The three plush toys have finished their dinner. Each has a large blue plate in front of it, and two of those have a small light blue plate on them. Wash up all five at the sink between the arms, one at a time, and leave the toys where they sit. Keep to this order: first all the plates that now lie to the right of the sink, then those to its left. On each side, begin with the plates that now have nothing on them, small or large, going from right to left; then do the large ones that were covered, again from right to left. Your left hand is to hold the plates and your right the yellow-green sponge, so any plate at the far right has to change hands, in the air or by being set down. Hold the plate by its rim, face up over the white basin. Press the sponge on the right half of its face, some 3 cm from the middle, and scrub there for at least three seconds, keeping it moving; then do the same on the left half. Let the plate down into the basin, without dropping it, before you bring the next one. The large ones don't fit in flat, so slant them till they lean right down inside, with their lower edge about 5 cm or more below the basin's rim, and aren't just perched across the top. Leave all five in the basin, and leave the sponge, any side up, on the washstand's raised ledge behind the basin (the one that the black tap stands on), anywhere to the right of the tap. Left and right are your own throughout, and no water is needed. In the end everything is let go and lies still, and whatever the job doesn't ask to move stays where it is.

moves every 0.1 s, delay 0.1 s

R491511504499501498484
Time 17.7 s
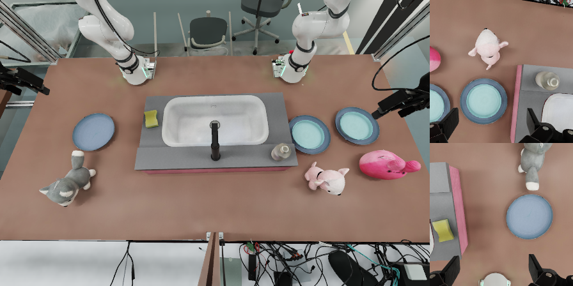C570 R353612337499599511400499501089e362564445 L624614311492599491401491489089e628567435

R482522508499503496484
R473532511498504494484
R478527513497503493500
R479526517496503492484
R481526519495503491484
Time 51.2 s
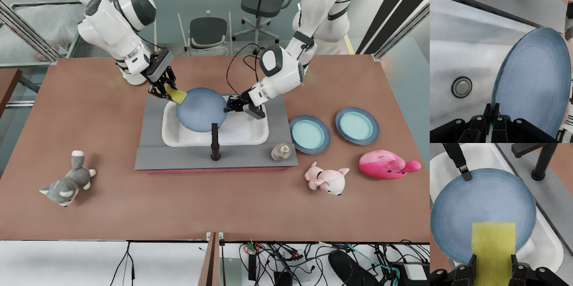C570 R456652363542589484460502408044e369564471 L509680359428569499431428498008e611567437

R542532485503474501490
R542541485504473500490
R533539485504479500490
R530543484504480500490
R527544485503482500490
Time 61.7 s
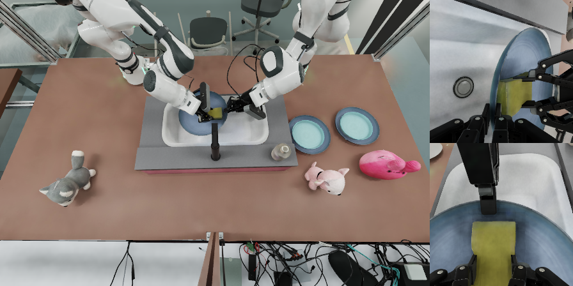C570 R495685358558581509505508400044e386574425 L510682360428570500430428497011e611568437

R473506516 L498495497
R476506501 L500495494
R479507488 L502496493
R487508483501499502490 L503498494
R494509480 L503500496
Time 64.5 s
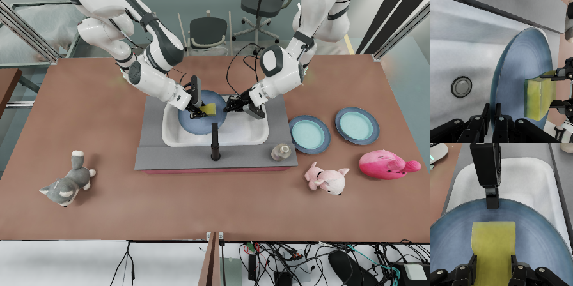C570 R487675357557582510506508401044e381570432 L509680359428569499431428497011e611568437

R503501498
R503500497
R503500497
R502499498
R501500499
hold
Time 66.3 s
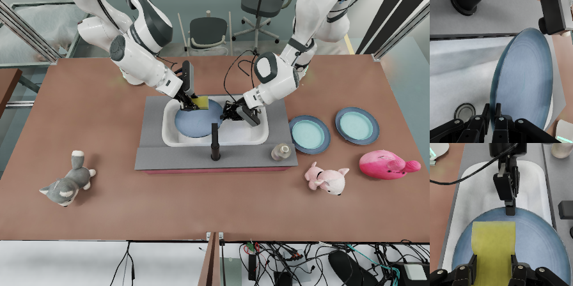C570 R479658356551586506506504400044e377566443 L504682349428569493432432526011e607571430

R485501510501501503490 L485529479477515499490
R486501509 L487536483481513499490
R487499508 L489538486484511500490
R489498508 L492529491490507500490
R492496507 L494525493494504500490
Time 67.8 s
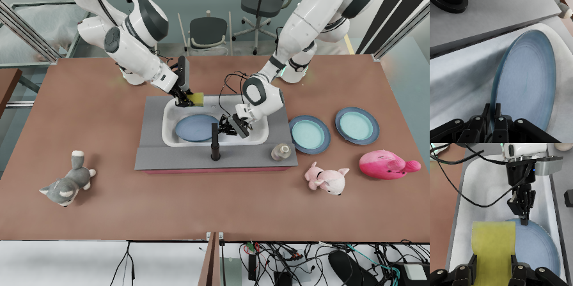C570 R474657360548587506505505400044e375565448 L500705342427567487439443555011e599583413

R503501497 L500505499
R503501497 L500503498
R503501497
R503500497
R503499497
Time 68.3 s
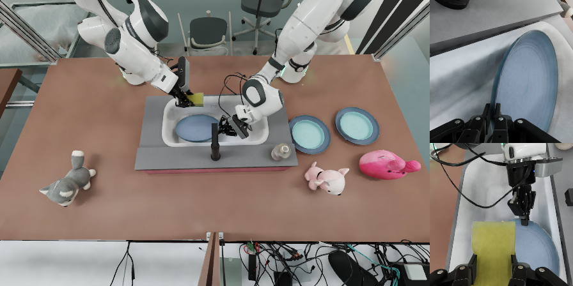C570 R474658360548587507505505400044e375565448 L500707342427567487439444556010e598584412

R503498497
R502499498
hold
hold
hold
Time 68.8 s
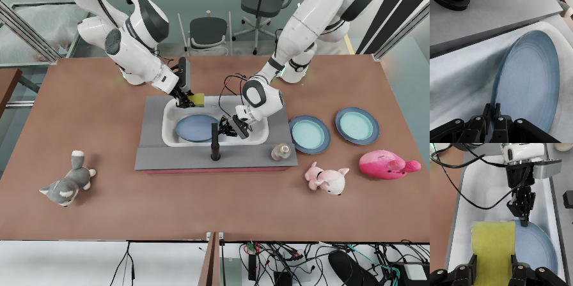C570 R475657359548587506505505400044e375565447 L500707342426566487439444557010e598584412

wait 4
L500499500500500500516
L500499501500500500516
L500499501500500500516
L501501501500500499506
L503503502
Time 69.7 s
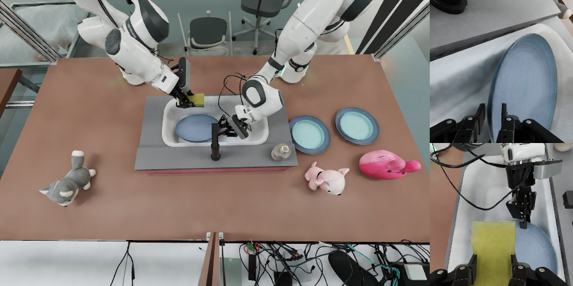C570 R475657359548587506505505400044e375565447 L499706341426566487440444557026e598584412

L503503503
L503503503
L503503503
L503503503
L503503503
L503503502
L521487505501499499500
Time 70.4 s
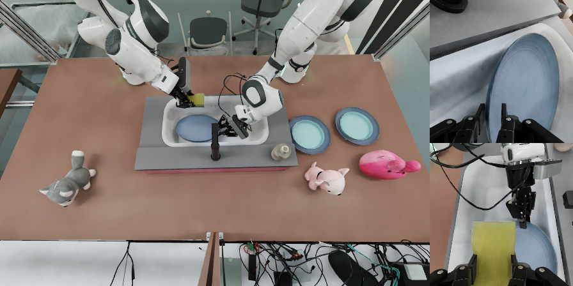C570 R475657359548587506505505400044e375565447 L499707341426566487439444556025e599583413

L538471508
L551465509502497498500
L556462511504496498500
L555465514505496498500
L542473515505498499500
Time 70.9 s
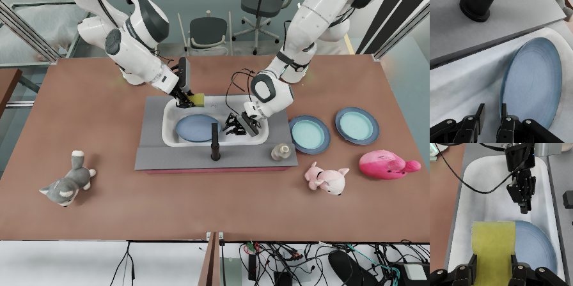C570 R475657359548587506505505400044e375565447 L512700341429568484435445553025e604578418

L540478515505498499494
L541481514506497499494
L546481512507496498495
L538482511506497499500
L539482511506496499500
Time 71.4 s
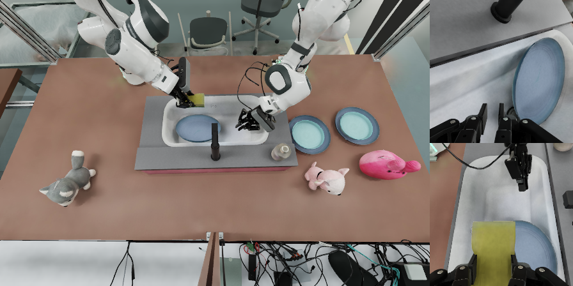C570 R475657359548587506505505400044e375565447 L529694343433572483430445546019e611570429

L541483512506496499500
L546484513506495498500
L538485512505497499500
L539487513505496499500
L541489513505496499500
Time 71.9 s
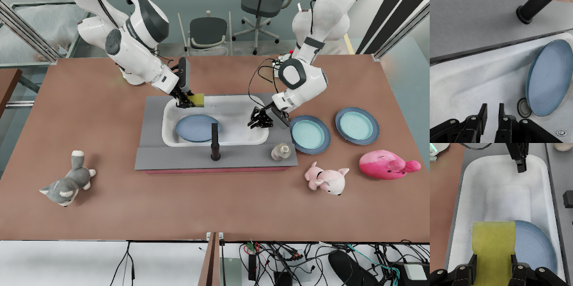C570 R475657359548587506505505400044e375565447 L542692344436575482426445539019e616567436

L546490513506495498500
L538490512505497499500
L539491511506496499500
L541492512506496499500
L545493512506495498500
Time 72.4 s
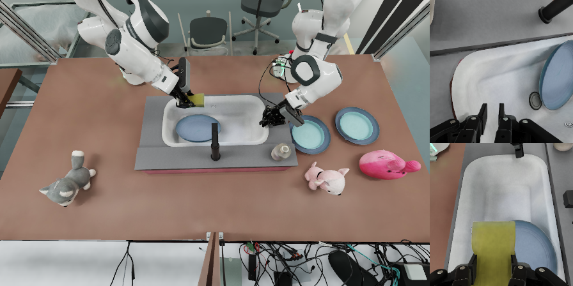C570 R475657359548587506505505400044e375565447 L558691345440578481421446530019e620565443

L537493511505496499500
L538492512505496499500
L540493512505496499500
L545493512506495498500
L537492511505496499500
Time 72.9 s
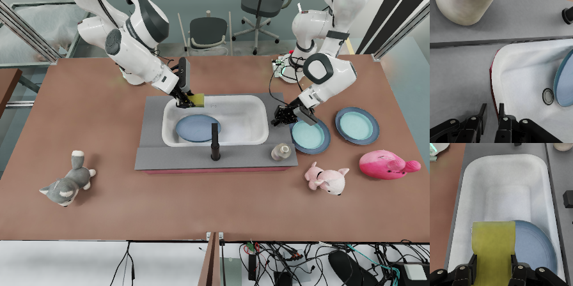C570 R475657359548587506505505400044e375565447 L574692347444581481417448522019e623564448

L538492511505496499500
L540492512505495499500
L545493512506494498500
L537493511505495499500
L537493511505496499500
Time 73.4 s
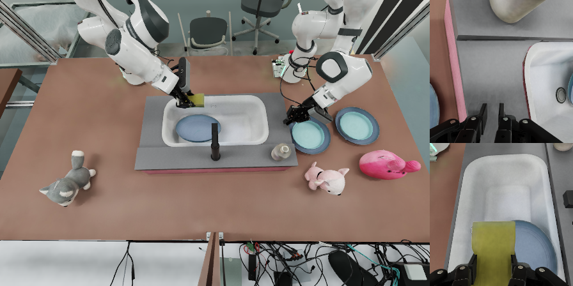C570 R475657359548587506505505400044e375565447 L590693348448583482415450513019e626564451

L539493512505495498500
L544494512506495498500
L536493511505495499500
L538493511505495499500
L540493511505495498500
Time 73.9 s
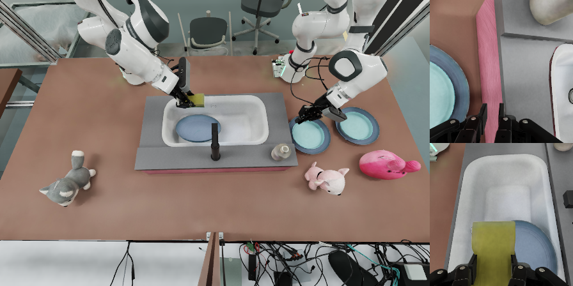C570 R475657359548587506505505400044e375565447 L604693349451586482413452505019e628564453

L544494511506494498500
L536493510505495498500
L537494510505495498500
L539495510505495498500
L544497510506494498500
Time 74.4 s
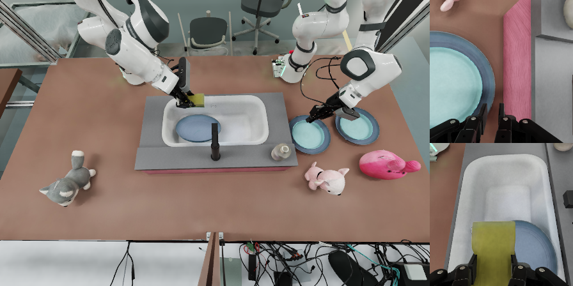C570 R475657359548587506505505400044e375565447 L619694351456588483411455497019e629564454

L536496508505495499500
L537498507505495499500
L538501505506495498500
L544504504506494497500
L536504502506495498500
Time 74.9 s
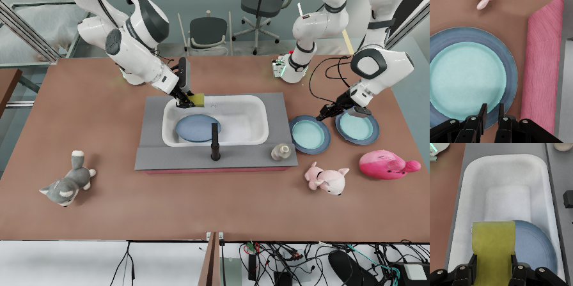C570 R475657359548587506505505400044e375565447 L634696354460590484410458489019e630564454

L538509501506495498500
L540513501507495498500
L544517501508495498500
L539515500507496498500
L536514499507496498500
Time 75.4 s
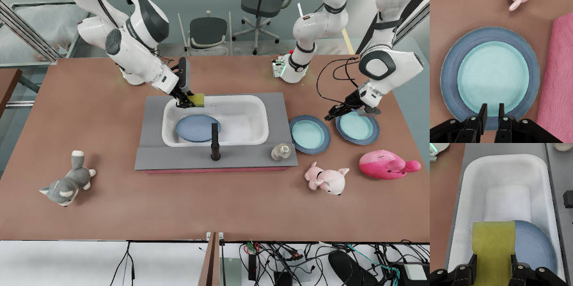C570 R475657359548587506505505400044e375565447 L646699356463592485410461482019e632564451

L531512498506496498500
L529511498506497498500
L527509499505497498500
L524508499504497498500
L521506499504498498500
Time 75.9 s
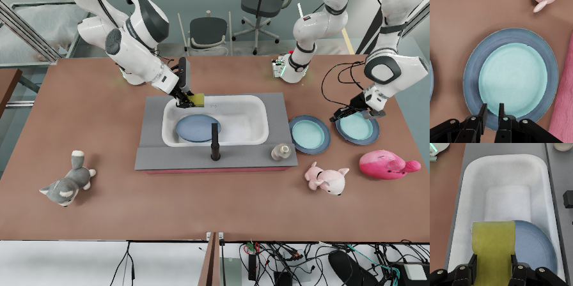C570 R475657359548587506505505400044e375565447 L655704356465593487410463476019e635565445

L519505498504498498500
L519505498504498498500
L519505498504498498500
L519506498503498498500
L517505498503499498500
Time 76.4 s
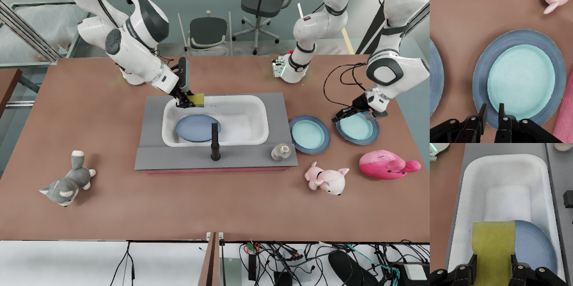C570 R475657359548587506505505400044e375565447 L659705357466593488411464473019e636565442

L514503498503499499500
L512502498
L510501498
L509501499
L509501499
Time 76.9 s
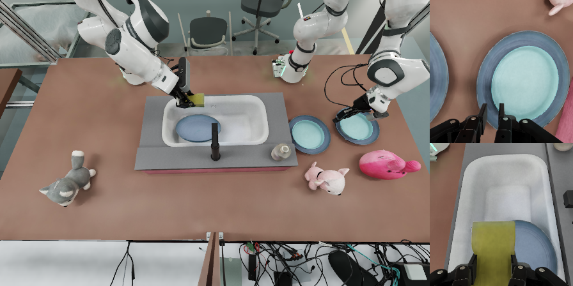C570 R475657359548587506505505400044e375565447 L660706356467594488411465473019e637566441

L508501499
L505501499
hold
hold
L498499501
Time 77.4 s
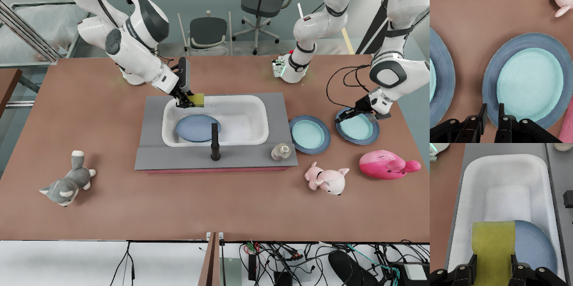C570 R475657359548587506505505400044e375565447 L663707356467594490410466472020e637566439

L498498501
L498498501
L499498501
L499498501
L499498501
L499498501
L499498501
L494512499
L489526497
L488531497
L485541494
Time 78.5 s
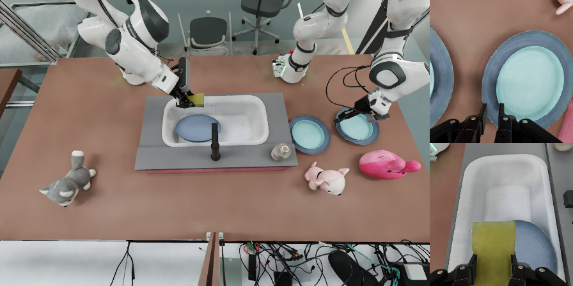C570 R475657359548587506505505400044e375565447 L661709356467594492411466471019e638567437

L484545492
L484545492
L489535494
L491530494
L493524493497501498500
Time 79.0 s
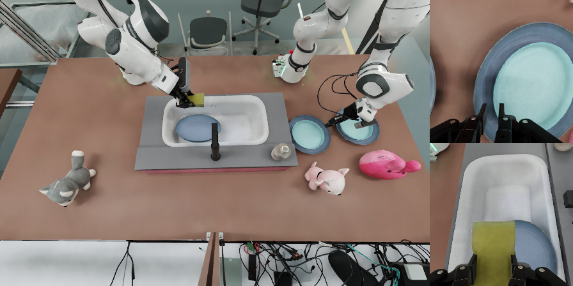C570 R475657359548587506505505400044e375565447 L657720356466594493411466470019e639570428

L494522491497501498500
L494520491497500499500
L494520492497500499500
L496519492497500499500
L496519492497501499500
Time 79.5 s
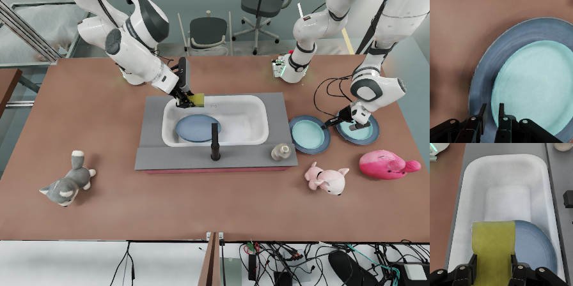C570 R475657359548587506505505400044e375565447 L655726355467594493411466470020e639572424

L496518492497501499500
L497518492497500499500
L498515493497500499500
L499513494497500499500
L499510494497500499500
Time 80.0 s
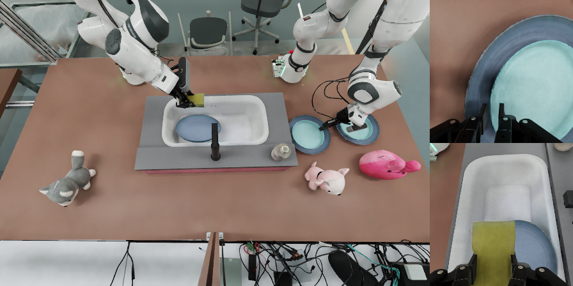C570 R475657359548587506505505400043e375565447 L654729355466594493411466471020e640573421

L499509494497500498500
L499508494497500498500
L499508494497500499500
L499508496
L499506498
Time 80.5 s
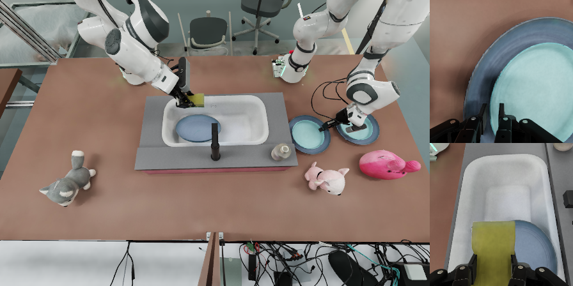C570 R475657359548587506505505400043e375565447 L654730354467594491410466472020e640574420

L500504498
hold
hold
hold
hold
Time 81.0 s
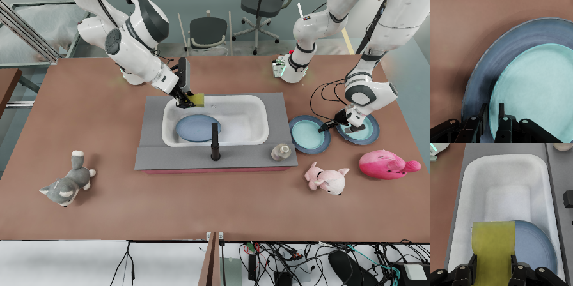C570 R475657359548587506505505400043e375565447 L653731353467594490410466472019e640574419

L501500501500500500481
L501500501500500500481
L501500501500500500482
hold
hold
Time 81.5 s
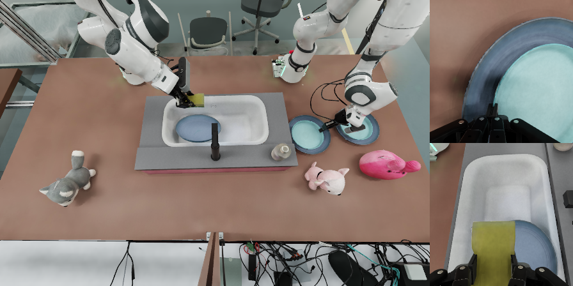C570 R475657359548587506505505400043e375565447 L654731353468594490410466472003e639573420

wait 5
L499475500500501500498
L497451500
L488429497501507500498
L478413496501511500498
L479430499500509500498
L476432501501510500498
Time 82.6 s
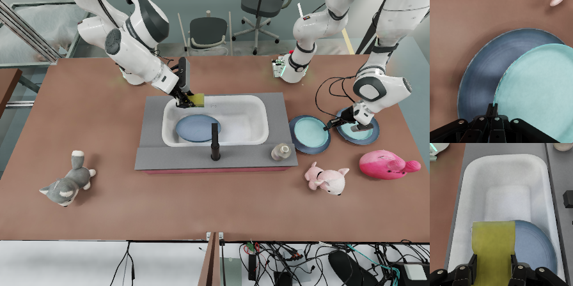C570 R475657359548587506505505400043e375565447 L651713349466594492408465481003e637569430

L475435505502513499498
L472430504503515498498
L471422499503516498498
L479441501503511497498
L490463504503506496498
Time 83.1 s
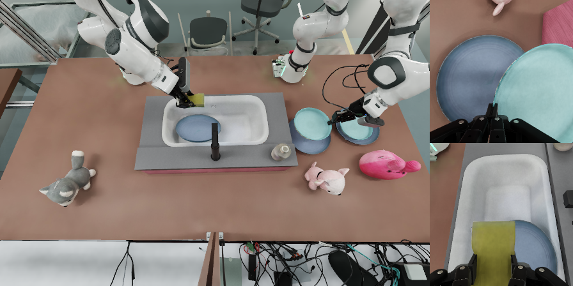C570 R475657359548587506505505400043e375565447 L641692347463593497407463497003e633565443

L499484509503501496498
L502495511504500496498
L503497511504499496498
L503497511504499496498
L502497509503499497498
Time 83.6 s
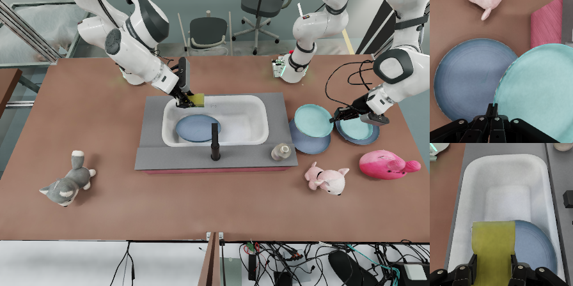C570 R475657359548587506505505400043e375565447 L640686346464593499407464501003e632564447

L500495506
L499495504
L499496502
L499499502
L499501502
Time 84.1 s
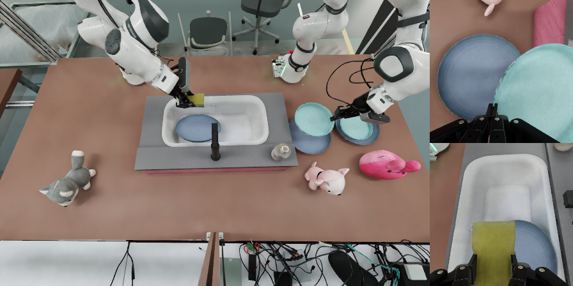C570 R475657359548587506505505400044e375565447 L640685348466594500406466499003e632564449

L500502502
L500502501
hold
hold
hold
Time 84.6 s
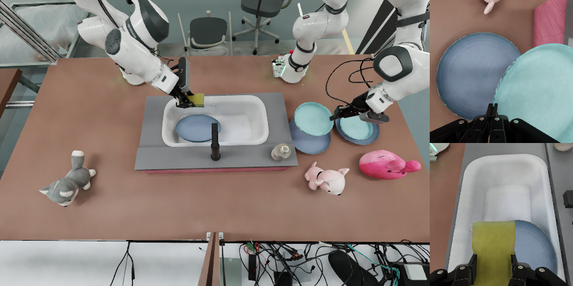C570 R475657359548587506505505400044e375565447 L640685349466594501406466499003e631564449

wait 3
L486500499
L471499501
L457499502499500501498
L463499501
L461498502
L459497501499498503498
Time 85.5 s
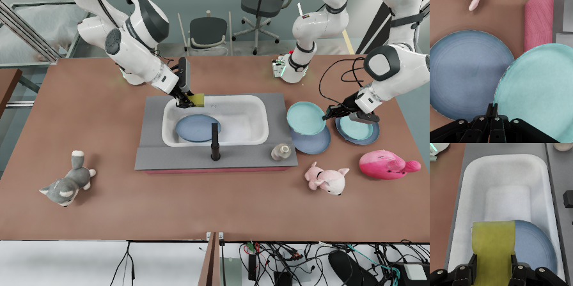C570 R475657359548587506505505400044e375565447 L629685350468595502405468501003e630564452

L453497501499497504498
L462497500498497504498
L460498500498497504498
L457498501498497504498
L451497501499497504498
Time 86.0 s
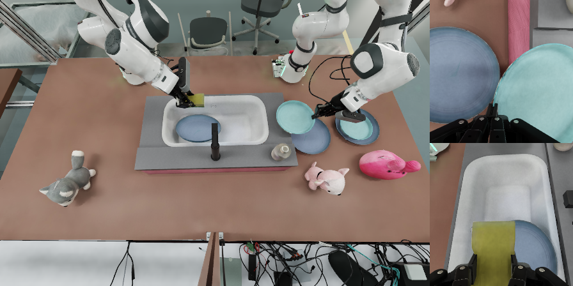C570 R475657359548587506505505400044e375565447 L615685351467594502406467501003e628563454

L460497500499498504498
L459497500499498504498
L458497500498497505498
L452497500499497505498
L461497501499497504498
